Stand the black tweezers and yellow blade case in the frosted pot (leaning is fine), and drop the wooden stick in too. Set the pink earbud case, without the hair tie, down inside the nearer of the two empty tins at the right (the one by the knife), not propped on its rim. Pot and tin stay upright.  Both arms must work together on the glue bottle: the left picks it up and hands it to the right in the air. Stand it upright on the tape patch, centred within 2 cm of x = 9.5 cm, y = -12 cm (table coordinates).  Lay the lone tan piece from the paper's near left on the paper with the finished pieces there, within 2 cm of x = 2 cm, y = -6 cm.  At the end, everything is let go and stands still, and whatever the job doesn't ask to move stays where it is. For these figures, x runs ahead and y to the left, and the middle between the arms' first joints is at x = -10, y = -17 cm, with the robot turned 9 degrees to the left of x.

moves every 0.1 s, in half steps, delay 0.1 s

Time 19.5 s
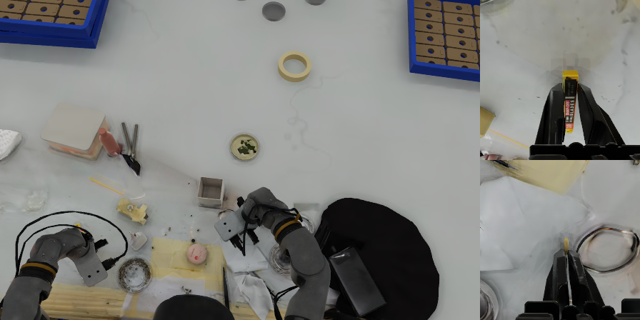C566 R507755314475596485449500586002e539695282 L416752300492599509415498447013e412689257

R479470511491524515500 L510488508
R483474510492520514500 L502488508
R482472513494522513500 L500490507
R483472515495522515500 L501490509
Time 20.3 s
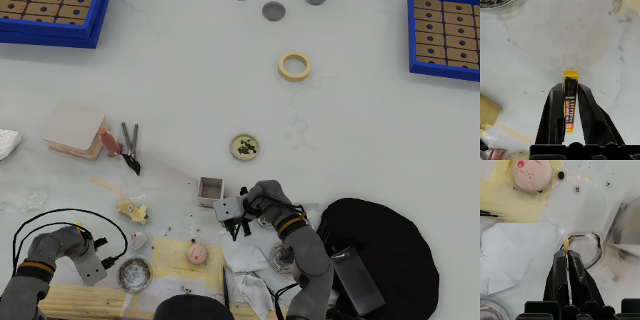C566 R502747317457589486474502596002e541693283 L417750300493599509415499448013e412687257

R479470520497522518500 L501492506
R482474516498520515500 L500492507
R483474518499520517500 L501492509
R483472518499520517500 L501494509
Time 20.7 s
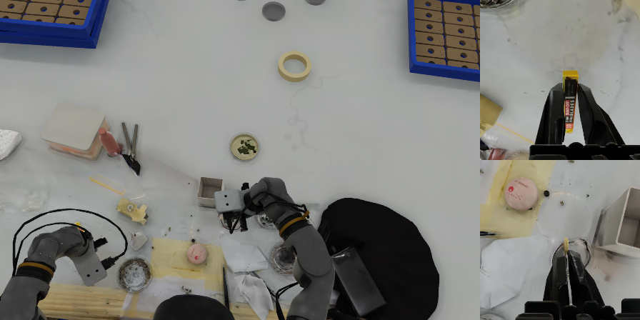C566 R499742319448585490485502599002e541692282 L417750300493599509415499448013e412687257

R479470520498522520500 L502494508
R486478516499518517500 L502494508
R486480516499518517500 L502494508
R486480516501518516500 L500494507
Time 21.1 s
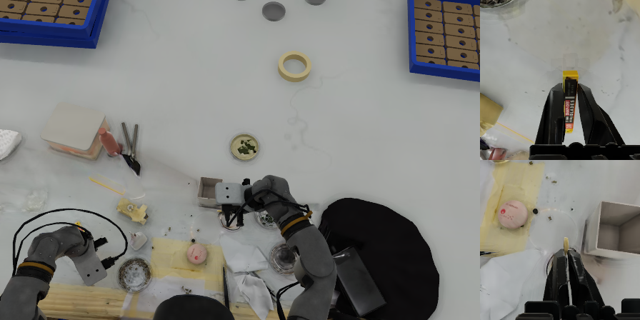C566 R496738322440580496496502600002e542692282 L417750301493599509415499448013e412687257

R484478517502520518500 L501494506
R486480516501518516500 L501494506
R488484512500512512500 L501494506
R490484511500510512500 L500494507
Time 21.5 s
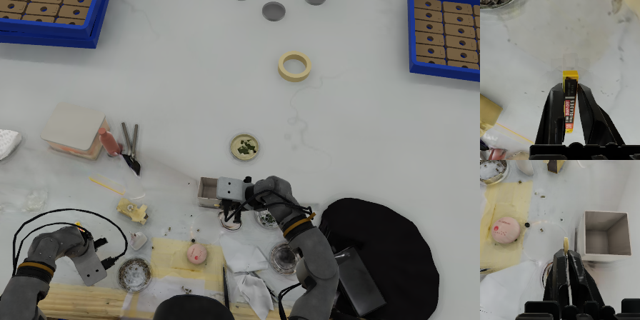C566 R494736325433575503507502600002e543693281 L417750300493599509415499448013e412687257

R488486512501512513500 L500494507
R488486512502512515500 L500494507
R491486512501512513500 L500494507
R492486510503510512500 L500494507
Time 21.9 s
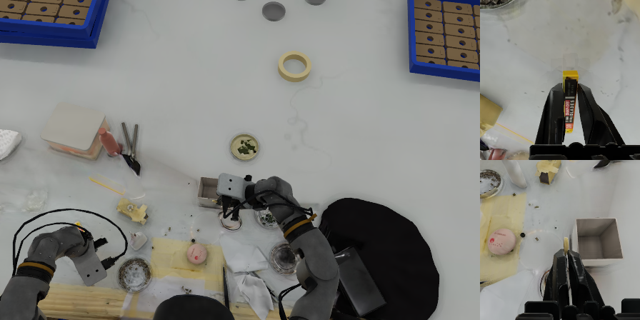C566 R493734327429570508513502599002e544694281 L417750300493599509415499448013e412687257

R492486510502510511500 L500494507
R491488508502508511500 L499494506
R492488510501508509500 L500496504
R493490507502508508500 L499496503
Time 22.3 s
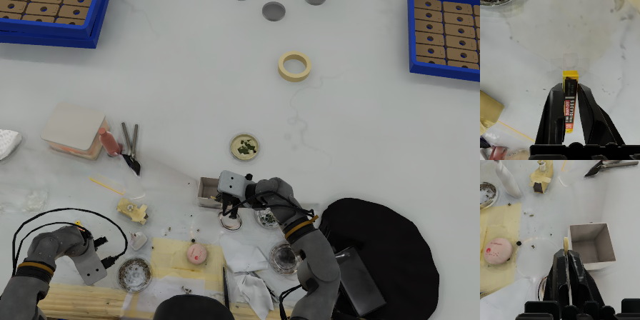C566 R492733328427567513519502598002e545694281 L417750301494599510415500448013e412687257

R493490507504508510500
R491490505504508510500
R494488509502508511500
R494488509502508511500
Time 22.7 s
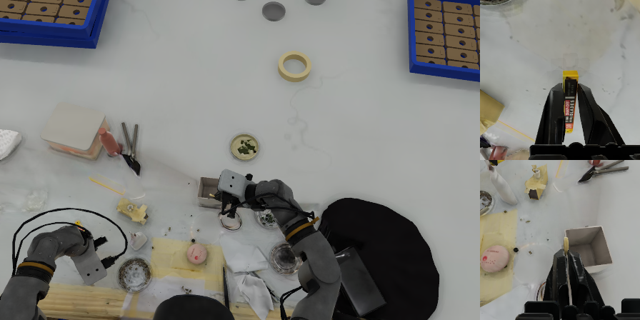C566 R491732329425564517523502597002e545695280 L417749301493599510415500448013e412687257

R494490509504508510500
R494490509502508508500
R493488507502506508500
R495490508502506508500
